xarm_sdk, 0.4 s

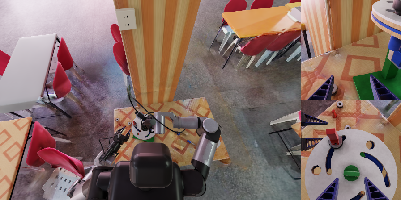R 375 34 338, 32 42 -85, 83 -55 4, 37. L 387 190 158, 87 -46 -17, -46 -89 4, 53. Camera 37 -32 1314, 48 2 -88, 0 -100 -2
right.set_servo_cartesian([375.3, 33.8, 337.6, 177.5, -31.7, 57.8])
right.set_gripper_position(305)
left.set_servo_cartesian([386.6, 190.0, 157.8, 167.0, -80.1, -14.8])
left.set_gripper_position(439)

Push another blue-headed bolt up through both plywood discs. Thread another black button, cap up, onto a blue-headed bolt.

right.set_servo_cartesian([374.3, 14.4, 331.7, 176.8, -32.9, 56.8])
right.set_gripper_position(307)
left.set_servo_cartesian([394.4, 200.9, 151.7, 168.4, -76.1, -15.2])
left.set_gripper_position(446)
